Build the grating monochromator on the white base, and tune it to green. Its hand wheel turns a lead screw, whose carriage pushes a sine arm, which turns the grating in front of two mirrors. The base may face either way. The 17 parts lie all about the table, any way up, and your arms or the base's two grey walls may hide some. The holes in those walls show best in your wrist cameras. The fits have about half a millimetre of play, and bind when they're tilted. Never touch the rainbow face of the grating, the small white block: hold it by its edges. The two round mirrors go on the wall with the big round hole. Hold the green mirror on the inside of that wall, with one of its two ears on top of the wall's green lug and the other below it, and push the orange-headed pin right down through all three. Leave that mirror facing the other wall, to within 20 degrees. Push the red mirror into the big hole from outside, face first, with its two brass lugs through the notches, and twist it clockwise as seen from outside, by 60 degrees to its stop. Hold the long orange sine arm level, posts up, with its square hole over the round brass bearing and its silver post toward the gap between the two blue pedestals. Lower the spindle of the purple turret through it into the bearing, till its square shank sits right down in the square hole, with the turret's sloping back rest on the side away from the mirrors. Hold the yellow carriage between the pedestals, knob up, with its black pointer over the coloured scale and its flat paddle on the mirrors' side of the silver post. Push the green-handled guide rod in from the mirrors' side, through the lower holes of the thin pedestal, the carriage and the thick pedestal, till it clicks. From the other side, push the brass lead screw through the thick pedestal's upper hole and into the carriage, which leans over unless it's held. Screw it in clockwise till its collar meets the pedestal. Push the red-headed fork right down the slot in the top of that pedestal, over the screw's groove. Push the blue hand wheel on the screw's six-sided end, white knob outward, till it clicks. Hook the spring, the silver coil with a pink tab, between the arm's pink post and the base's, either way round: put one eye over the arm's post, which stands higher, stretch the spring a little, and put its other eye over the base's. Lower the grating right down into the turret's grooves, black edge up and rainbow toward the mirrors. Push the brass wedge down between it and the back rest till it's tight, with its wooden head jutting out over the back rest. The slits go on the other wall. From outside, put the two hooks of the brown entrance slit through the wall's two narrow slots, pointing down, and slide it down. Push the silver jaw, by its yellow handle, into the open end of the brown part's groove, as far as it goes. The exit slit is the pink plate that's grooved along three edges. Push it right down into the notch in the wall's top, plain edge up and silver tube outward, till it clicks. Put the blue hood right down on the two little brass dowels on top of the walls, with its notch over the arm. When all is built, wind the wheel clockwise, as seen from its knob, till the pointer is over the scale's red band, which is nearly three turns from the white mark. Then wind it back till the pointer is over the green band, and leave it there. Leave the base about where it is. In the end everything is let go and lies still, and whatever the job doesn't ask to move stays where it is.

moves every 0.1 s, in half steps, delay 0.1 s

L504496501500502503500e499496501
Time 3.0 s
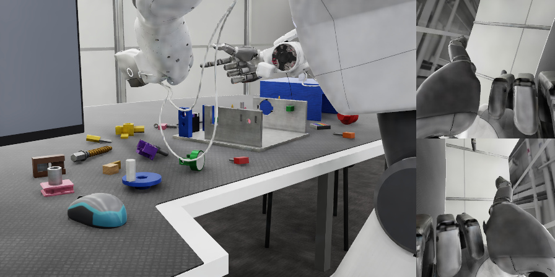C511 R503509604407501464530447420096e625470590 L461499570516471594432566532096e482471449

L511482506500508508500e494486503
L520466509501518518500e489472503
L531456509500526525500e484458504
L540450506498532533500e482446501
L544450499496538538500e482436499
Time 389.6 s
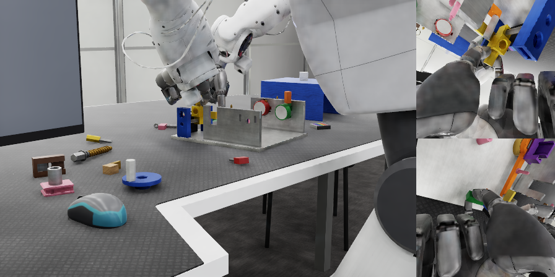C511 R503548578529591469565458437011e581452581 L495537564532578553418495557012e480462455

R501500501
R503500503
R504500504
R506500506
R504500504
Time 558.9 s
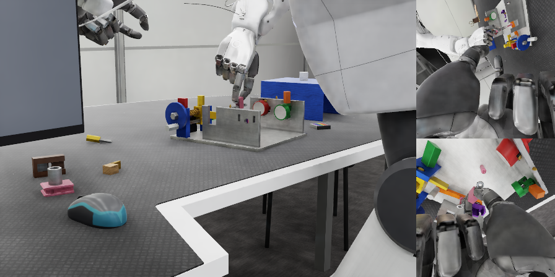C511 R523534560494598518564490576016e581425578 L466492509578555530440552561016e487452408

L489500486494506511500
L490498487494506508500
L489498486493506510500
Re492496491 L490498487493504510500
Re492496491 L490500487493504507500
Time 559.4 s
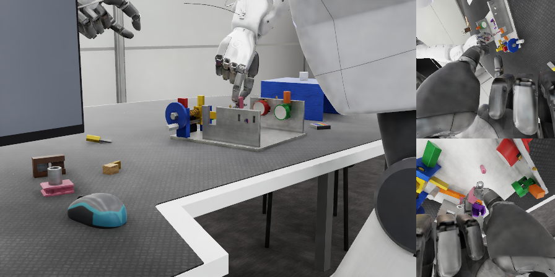C511 R523534560494598518564490576016e581425578 L463492505573565521438549561016e486451408

L490500487493504507500
L492498491496504507500
L494498494497502506500
L497498494496502504500
L496498493496502504500
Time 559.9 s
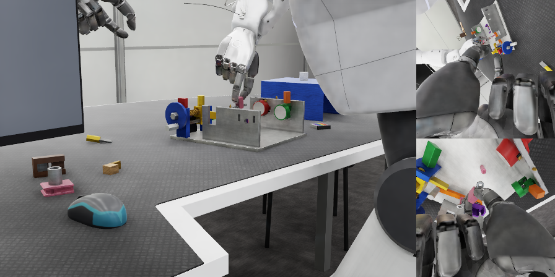C511 R523534560494598518564490576016e581424577 L461492502569571516436549560016e486450408

L494498494496500504500
L494500494496500504500
L496500493
L496498493497502503500e499488501
L496498493494502503500e499486501
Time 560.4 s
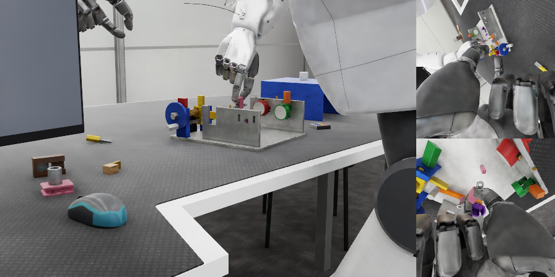C511 R523534560494598518564490576016e580424577 L460492501567574512435549559016e486449408

L494496494
L494498494497500503500
L494500494496500504500
L494500494496502504500
L497498494
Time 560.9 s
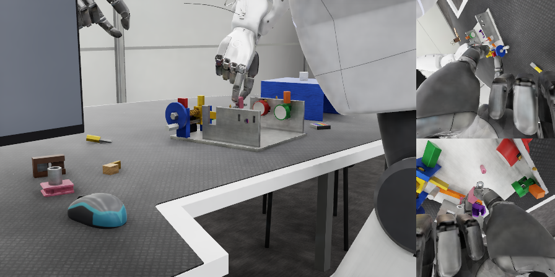C511 R523534560494598518564490576016e580424577 L458491499564576509434549557016e486448409

L497498494497500503500
L497500497
hold
hold
hold
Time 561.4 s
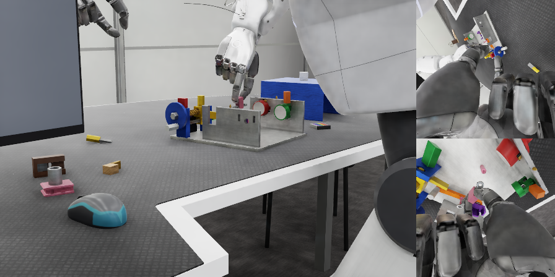C511 R523534560494598518564490576016e580424577 L458491498563577507434549557017e486448409

hold
R500500500500498497490
hold
R501504499
R500506500
R500506500
R500508500
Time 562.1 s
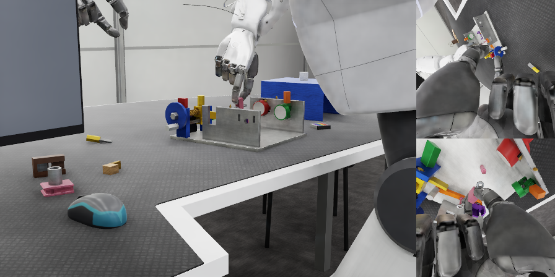C511 R523535560495598518563489577016e580425577 L458491498563577507434549557017e486448409

R500508500
R500506500
R500506500
R500508500
R500508500
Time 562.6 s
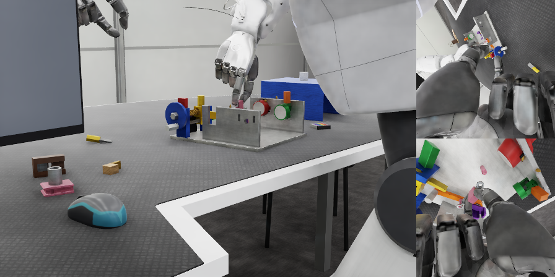C511 R523537560495598518563489577016e579426577 L458491498563577507434549557017e486448409

R501508501
R501508501
R500506500
R500504500
R500506500
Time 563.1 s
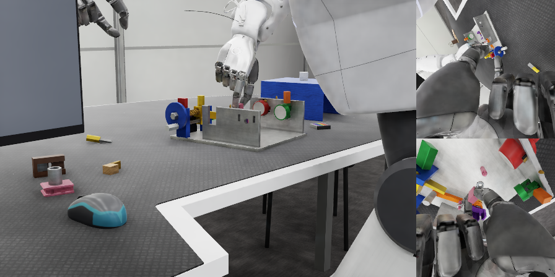C511 R523538560495598518563489577016e579427577 L458491498563577507434549557017e486448409

R500508500
R500506500
R500504500
R500506500
R500508500
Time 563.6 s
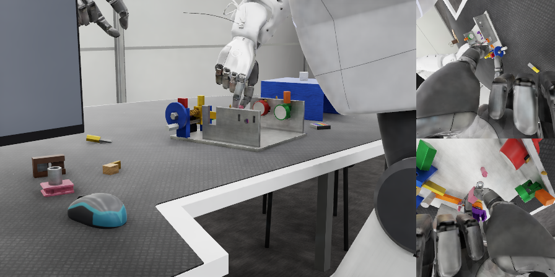C511 R523540560495598518563489577016e578428577 L458491498563577507434549557017e486448409

R500506500
hold
hold
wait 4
R503500503
R506498506499500499490
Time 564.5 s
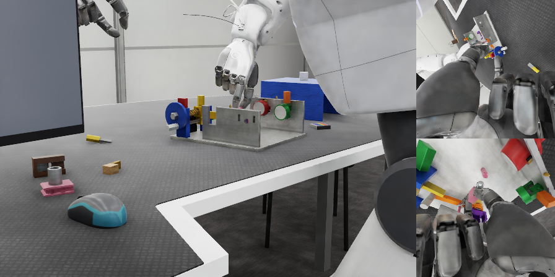C511 R523541560495598518563489577016e578429577 L458491498563577507434549557017e486448409

R506498506
R504498507
R504498507
R504498507
R506498506
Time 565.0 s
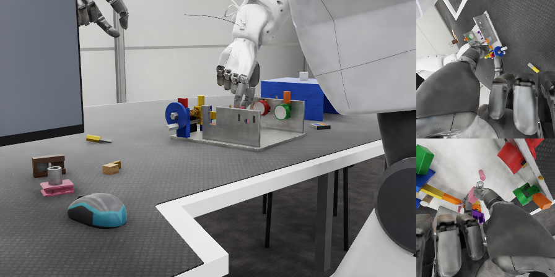C511 R524541561496598517563489577016e579429577 L458491498563577507434549557017e486448409

R506498506
R503498506
R503498506500500497490
R504498507
R504500507
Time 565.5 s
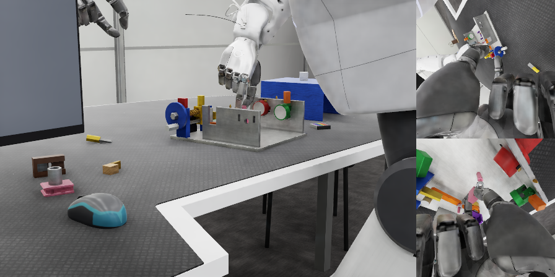C511 R525540563496598517563489577016e579429578 L458491498563577507434549557017e486448409

R504500504
hold
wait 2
R500500503501502501490
R500502503
R500504503499502504490
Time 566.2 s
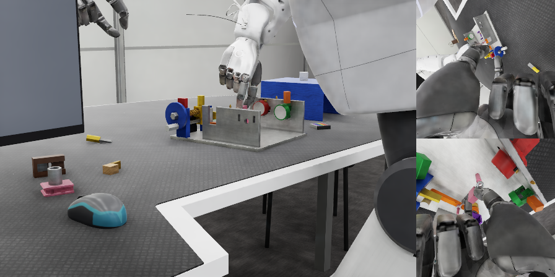C511 R526540563496598517563489577016e580429578 L458491498563577507434549557017e486448409

R500504503494502506490
R500504503493502507490
R501506501494500506490
R501506501494500506490
R501506501494502506490
